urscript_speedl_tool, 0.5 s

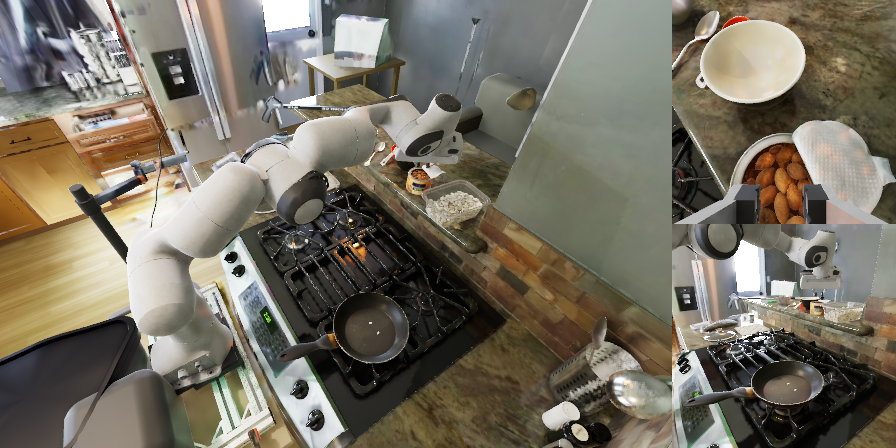R 293 595 878, 3 92 38, 99 1 -10, 24. Camera 872, 0 71 71, 100 0 0

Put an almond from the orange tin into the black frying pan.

speedl(in_tool([-0.007, -0.002, 0.047, 0.00, -0.01, 0.01]), a=5)
rq_move(172)
